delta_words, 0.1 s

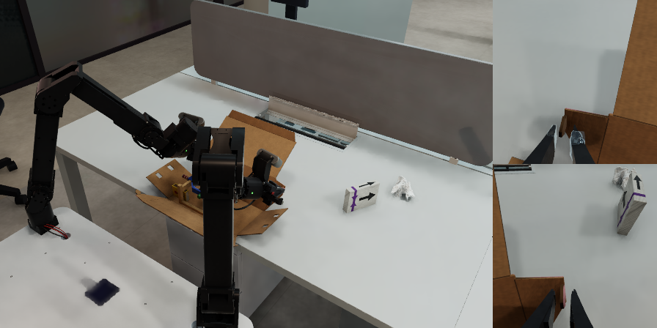R 88 752 952, 75 43 51, 60 -10 -79, 13. L -165 746 1143, 23 55 80, 93 12 -35, 13. Camera 833, 0 57 82, 100 0 0

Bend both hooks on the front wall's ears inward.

R right 1 up 1 near 2 cw 1 tipright 1 open 1 L left 1 up 2 away 1 tipaway 0 open 1
